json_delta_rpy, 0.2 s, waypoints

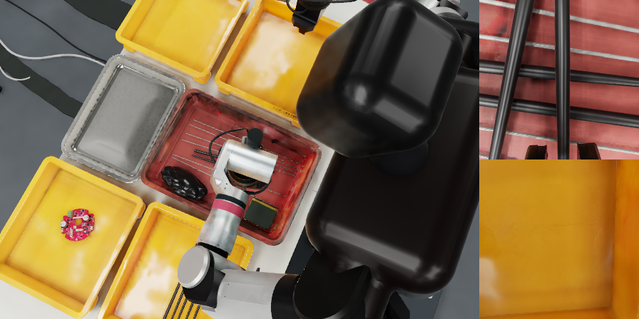R 252 -424 156, -1 -3 -100, -9 -100 3, 45. L 233 26 30, 1 0 -100, -96 -29 -1, 17. Camera 166 204 1104, 9 -20 -97, -91 -42 0

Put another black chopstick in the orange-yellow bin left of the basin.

{"left": {"position": {"x": -1.0, "y": -0.4, "z": -5.5}, "rotation": {"roll": 0.0, "pitch": 0.1, "yaw": -0.2}, "grip": 0.36}}
